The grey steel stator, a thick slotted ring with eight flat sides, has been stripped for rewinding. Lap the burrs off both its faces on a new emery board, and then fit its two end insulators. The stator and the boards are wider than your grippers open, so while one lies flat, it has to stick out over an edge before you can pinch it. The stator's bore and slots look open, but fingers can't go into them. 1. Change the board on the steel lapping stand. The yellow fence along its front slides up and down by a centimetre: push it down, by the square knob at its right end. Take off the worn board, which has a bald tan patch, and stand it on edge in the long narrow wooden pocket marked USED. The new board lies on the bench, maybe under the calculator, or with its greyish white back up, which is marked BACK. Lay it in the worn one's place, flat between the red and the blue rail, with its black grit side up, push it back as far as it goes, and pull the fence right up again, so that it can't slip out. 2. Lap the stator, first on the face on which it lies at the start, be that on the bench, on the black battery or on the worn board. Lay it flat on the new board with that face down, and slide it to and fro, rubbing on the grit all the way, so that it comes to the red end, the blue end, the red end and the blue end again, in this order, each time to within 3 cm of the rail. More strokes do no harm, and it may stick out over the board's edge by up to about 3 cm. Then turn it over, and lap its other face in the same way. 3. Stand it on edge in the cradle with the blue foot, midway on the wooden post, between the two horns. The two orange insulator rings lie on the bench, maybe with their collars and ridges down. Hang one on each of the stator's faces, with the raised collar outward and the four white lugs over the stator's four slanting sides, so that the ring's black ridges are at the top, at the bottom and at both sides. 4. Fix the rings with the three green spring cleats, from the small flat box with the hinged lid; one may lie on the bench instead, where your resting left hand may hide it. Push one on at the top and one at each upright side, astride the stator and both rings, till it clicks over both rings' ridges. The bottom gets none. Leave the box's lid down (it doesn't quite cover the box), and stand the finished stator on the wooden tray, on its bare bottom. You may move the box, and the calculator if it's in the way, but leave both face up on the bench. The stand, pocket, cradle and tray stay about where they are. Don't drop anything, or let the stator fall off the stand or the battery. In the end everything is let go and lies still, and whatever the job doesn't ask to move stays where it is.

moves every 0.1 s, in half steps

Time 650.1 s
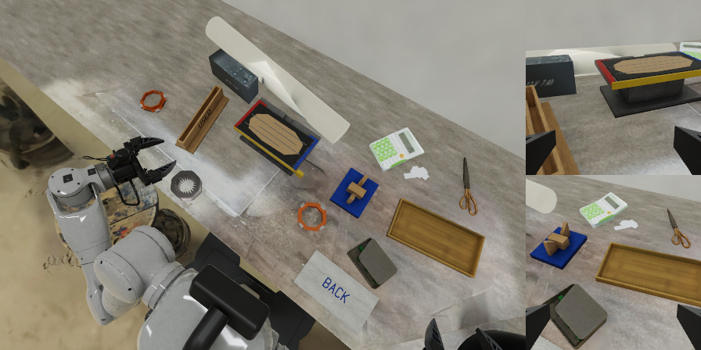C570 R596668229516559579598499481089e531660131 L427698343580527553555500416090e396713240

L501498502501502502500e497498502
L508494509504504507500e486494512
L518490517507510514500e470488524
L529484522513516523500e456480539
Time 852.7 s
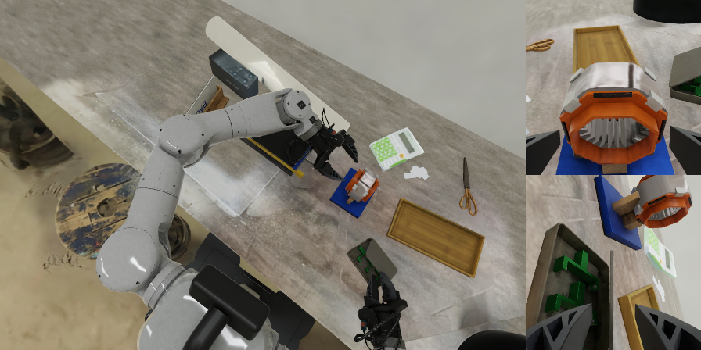C570 R581722255510537592543415529031e571625164 L564707329571547447440501420084e448658330

R503506498
hold
hold
hold
R502502503
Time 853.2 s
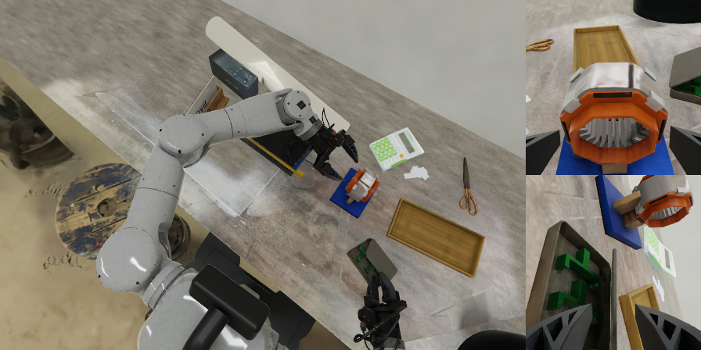C570 R582723255510536593542414529031e571626165 L564707329571547447440501420084e448658330

R502504511
R501504512
R501504509
R501504509e510504512
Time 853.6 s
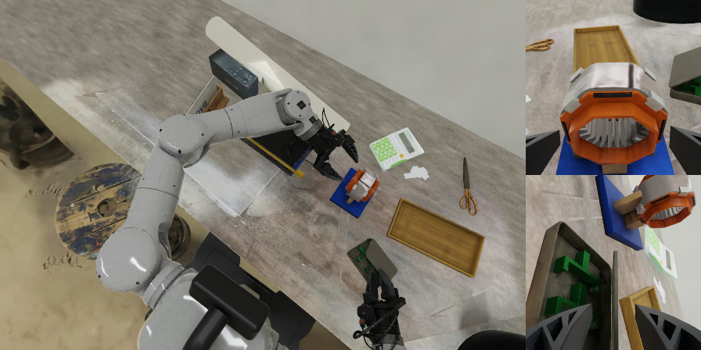C570 R582724257510536593542414529031e572627165 L564707329571547447440501420084e448658330

R502504511e512502514
R501504509
R500502507
R502502506
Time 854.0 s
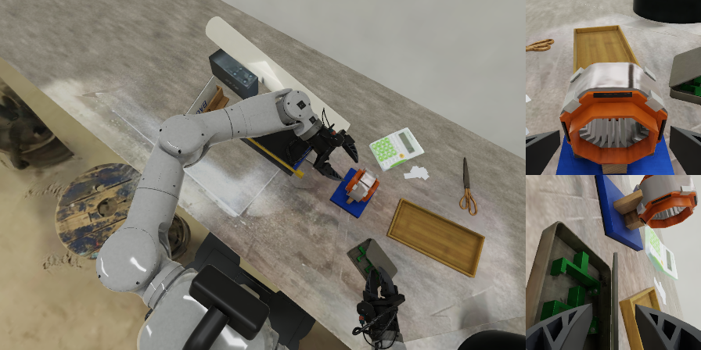C570 R582724259510536593542414529031e574628166 L564707329571547447440501420084e448658330

R501502504
R502502506
R502502506
R502502506
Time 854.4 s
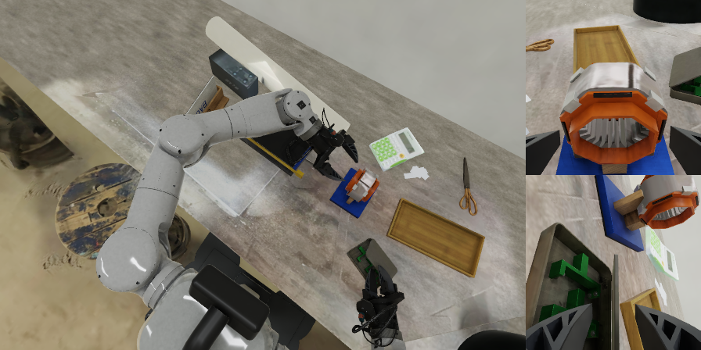C570 R582725260510536593542414529031e574629166 L564707329571547447440501420084e448658330

R502502506
R502502506
R502502506
R502504506
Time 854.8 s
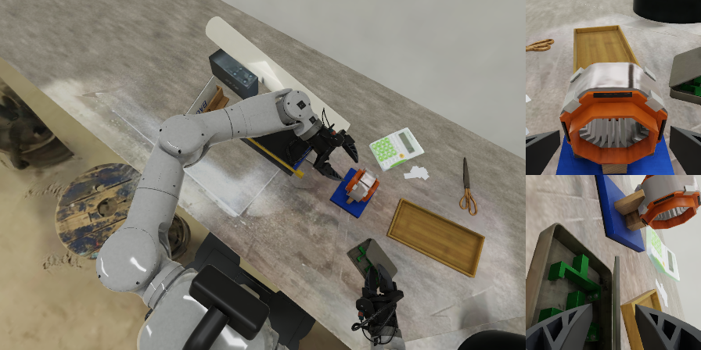C570 R582725261510536593542414529031e574630166 L564707329571547447440501420084e448658330

R502502506
R502502506
R502500503
hold
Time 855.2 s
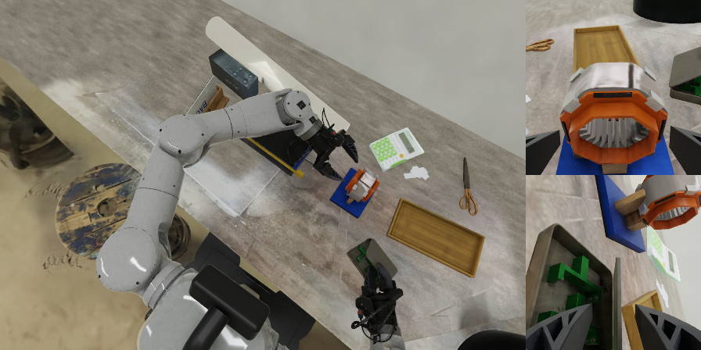C570 R582726262510536593542414529031e575631166 L564707329571547447440501420084e448658330

hold
hold
R501500502502502499470
R500500500502502499470
R499500498500500500483
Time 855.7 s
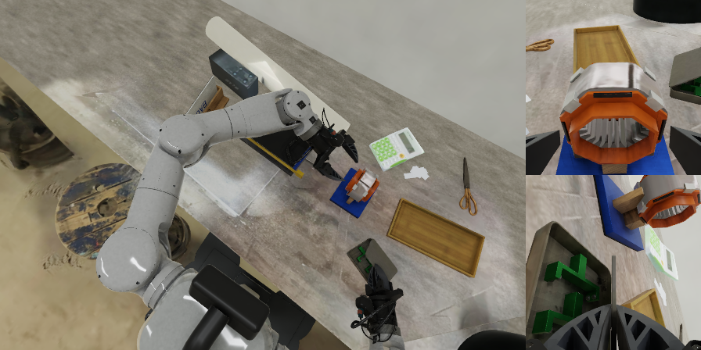C570 R582726262511536593542414528003e575631166 L564707329571547447440501420084e448658330

hold
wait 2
R501496502494500509498
R503490505489500517498
R507486507484500523498
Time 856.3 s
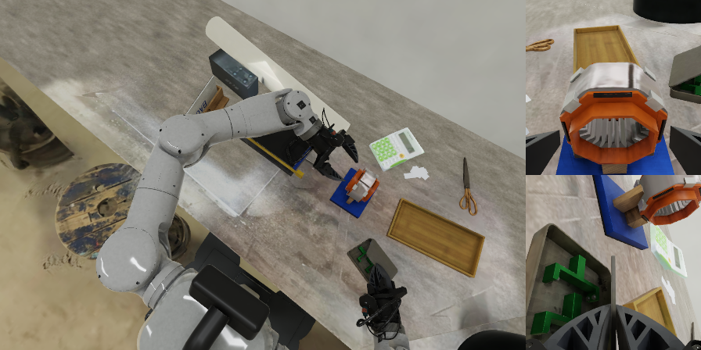C570 R583724262508542591550419532003e573627166 L564707329571547447440501420084e448658330

R509482506482498527498
R510482508480498528498
R513484508480500528498
R515484509479498526498
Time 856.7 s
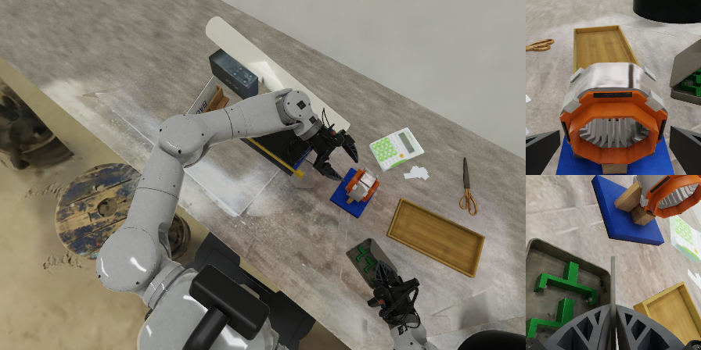C570 R585721264497555584565438543003e570620168 L564707329571547447440501420084e448658330

R517486508479498526498
R518486510482500527498
R519488511482500527498
R519490511482498527498
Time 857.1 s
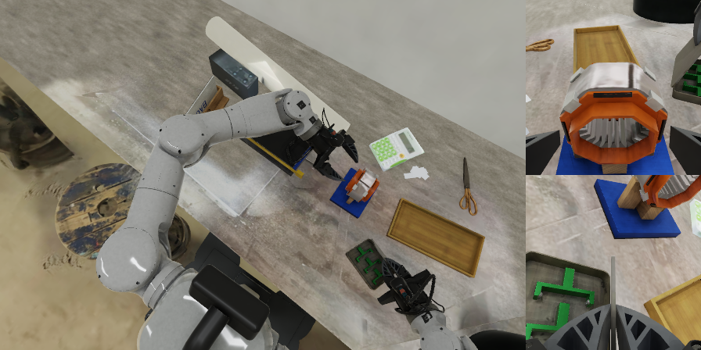C570 R587719265484565575576460551003e570618171 L564707329571547447440501420084e448658330

R520490513482500527498
R515494509488500515498
R514496510492500513498
R513496508489500519498
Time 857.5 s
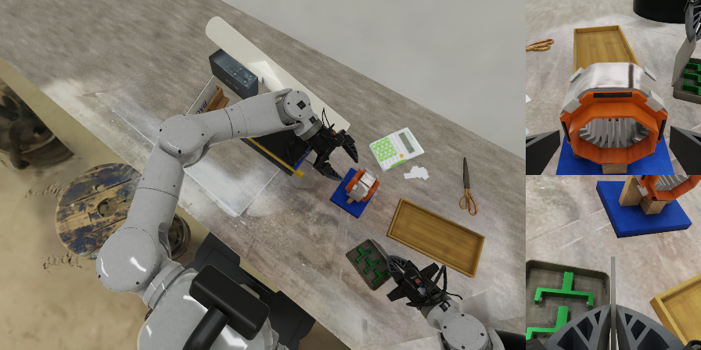C570 R590718267474569568580477555003e573620174 L564707329571547447440501420084e448658330

R515496512488500518498
R515496512489502517498
R514496510491502515498
R513498508490500514498
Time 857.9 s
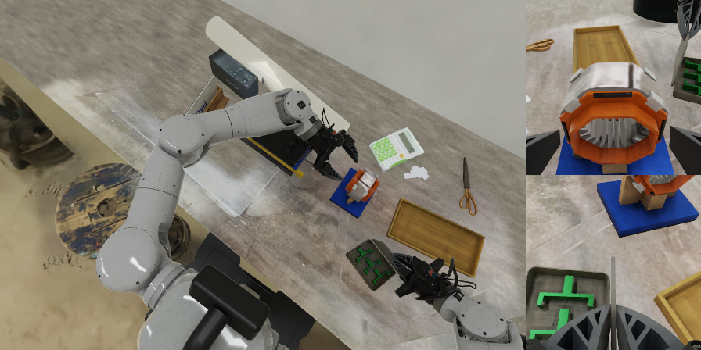C570 R591717268466570562582490556003e576623177 L564707329571547447440501420084e448658330

R511498509492500513498
R510498508493502512498
R509500506495502511498
R509500506495500511498
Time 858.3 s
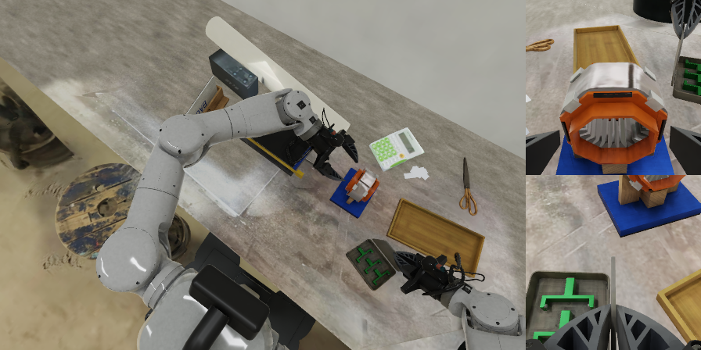C570 R593717269459571558583502556003e579626180 L564707329571547447440501420084e448658330

R509500506494500509498
R509500506494500509498
R508500504494500509498
R507500503
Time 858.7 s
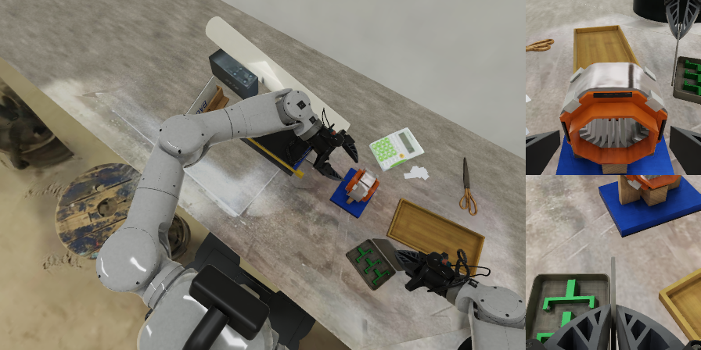C570 R594717270455570555582509556003e581627184 L564707329571547447440501420084e448658330

R505500504496502505498
R506500506496502508498
R508500504496500508498
R508500504494500506498
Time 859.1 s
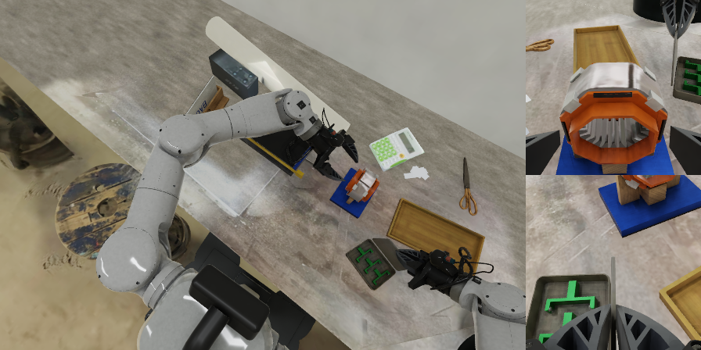C570 R595717271451570553582516555003e583629187 L564707329571547447440501420084e448658330

R508500504493500507498
R508500504494500509498
R508500504496500508498
R505500504
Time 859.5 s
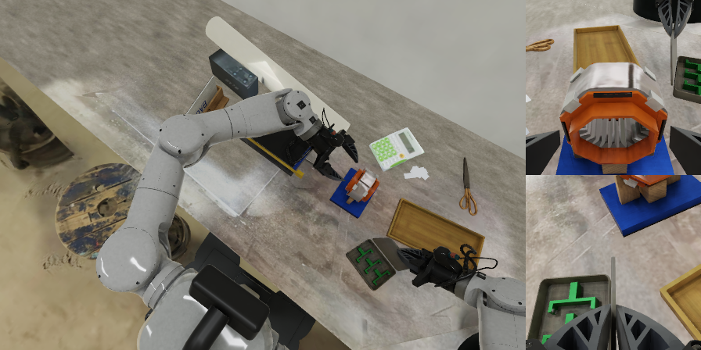C570 R596717271447569550581522555003e584630192 L564707329571547447440501420084e448658330

R504500502
hold
hold
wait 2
R501500502500500500524
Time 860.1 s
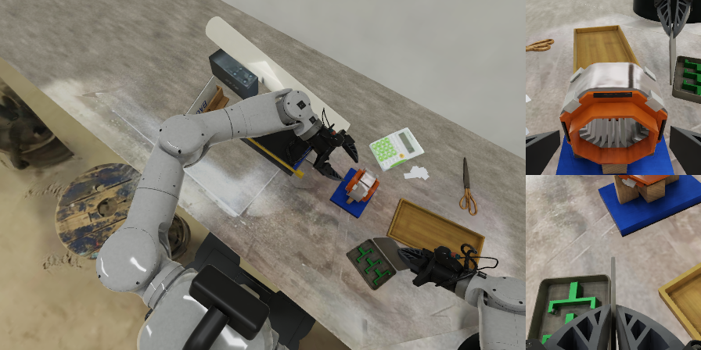C570 R596717271447569550581522555006e584630192 L564707329571547447440501420084e448658330

R501500502500500500524
R500500500500500500517
hold
R502496496
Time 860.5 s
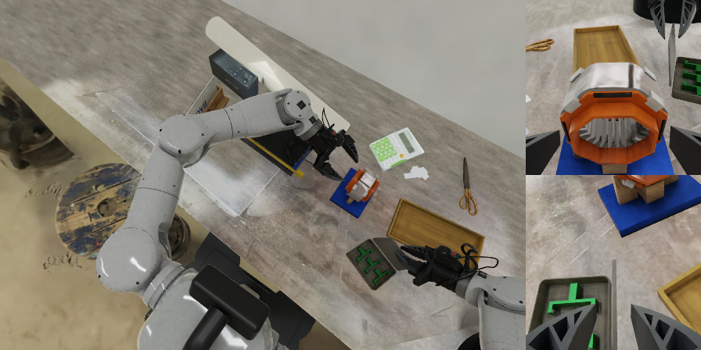C570 R596717272447569550581522555025e584630192 L564707329571547447440501420084e448658330

R506492494
R511488491
R513488487
R514486486
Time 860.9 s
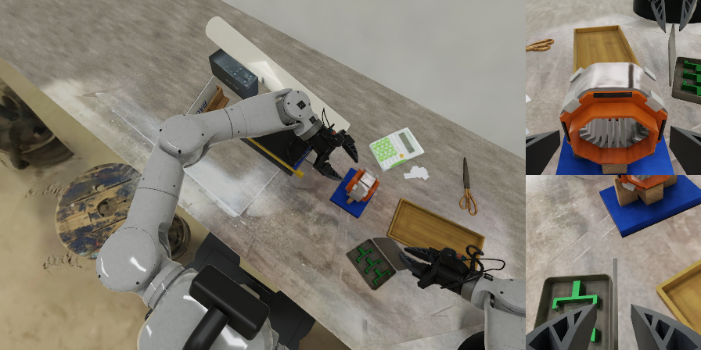C570 R598714270447569550580522555025e583629191 L564707329571547447440501420084e448658330

R513486487
R514486488
R514486486
R511492491
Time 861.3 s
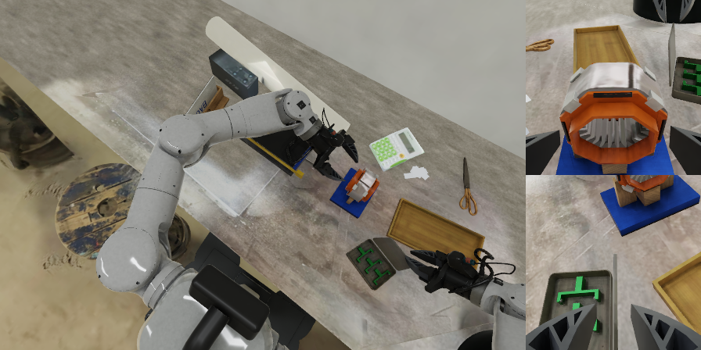C570 R601711268447569550580522555025e583629190 L564707329571547447440501420084e448658330

R504498495
hold
hold
hold
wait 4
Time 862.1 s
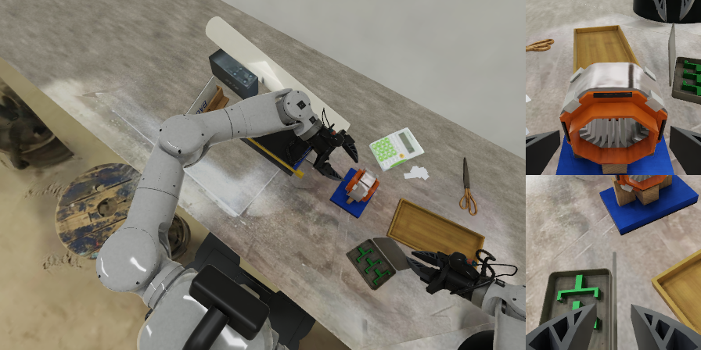C570 R601711267447569550581522555025e583629189 L564707329571547447440501420084e448658330

L500464500500500500460
L500430500500500500460
L503440501501502497460
L501476502501502497475
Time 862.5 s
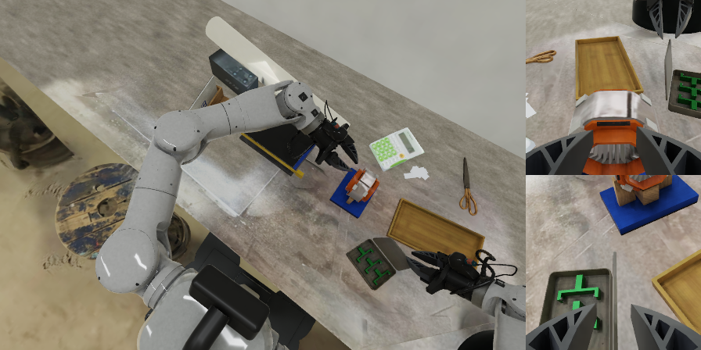C570 R601711267447569550581522555025e583629189 L564698329571547447440501420039e447654330

L500498500500500500488
hold
hold
hold
L519486442498510494500e509502499
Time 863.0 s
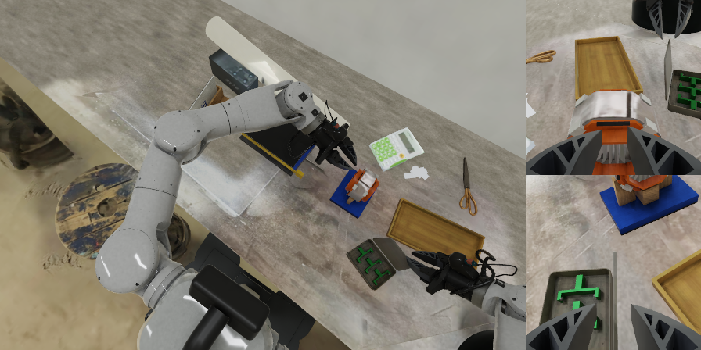C570 R601711267447569550581522555025e583629189 L564698328570546446439501421028e448654330

L550454311492534484500e531506492
L553422203486554476500e551510486
L525448294490538485500e535508491
L503464374493522490500e520506494
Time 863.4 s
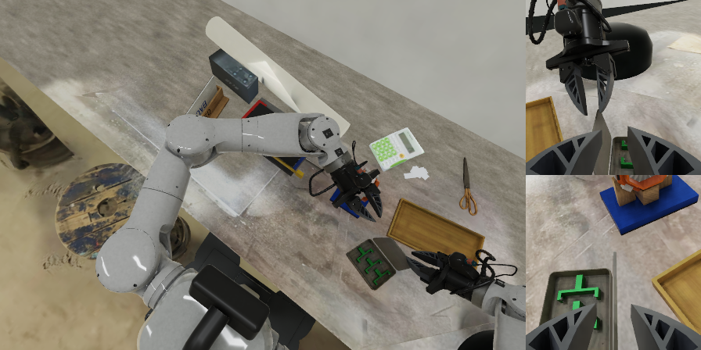C570 R601711267447569550581522555025e583629189 L572687288559535427421505438028e454655328

L501484447497508495500e506504498
L498492465499506498500
hold
hold
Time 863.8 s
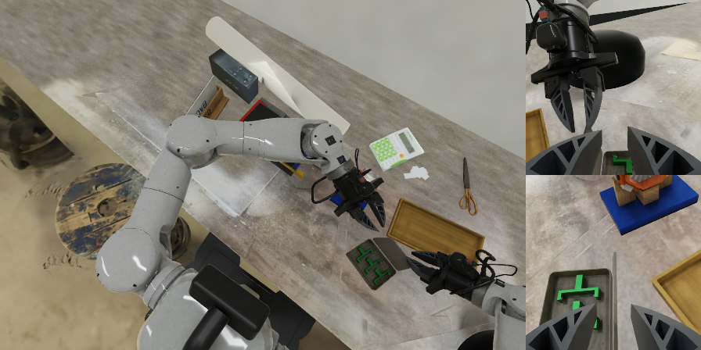C570 R601711267447569550581522555025e583629189 L572685282557533425420505441028e455655328

hold
L503530493506500506500e508504497
L509602477524500518500e527510490
L510678460543500529500e549518480
L502708456556502530500e559522473
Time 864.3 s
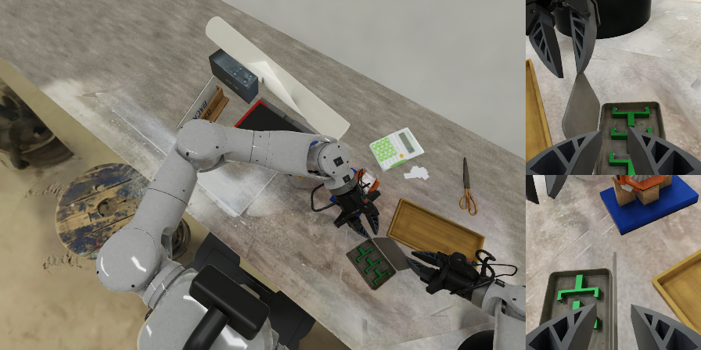C570 R601711267447569550581522555025e583629189 L574704280554552434420507440028e460657326

L496680464553504522500e556520473
L495614477535506513500e539514479
L497548488515504505500e519508490
L501512497
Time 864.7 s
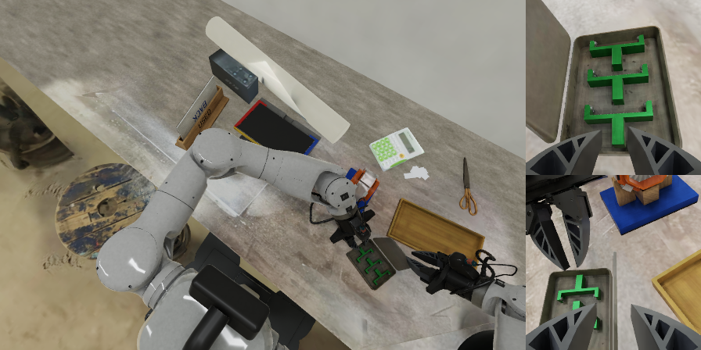C570 R601711267447569550581522555025e583629189 L573730276546573450418514445028e467660323

hold
hold
hold
L503516493e507508496
L511542483e517524486
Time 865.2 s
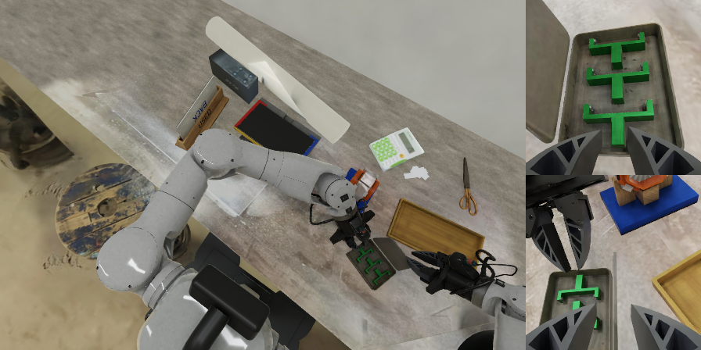C570 R601711267447569550581522555025e583629189 L573731275546573450418515445028e468660322

L513550480e521528484
L505530485e512518490
L502508496
hold
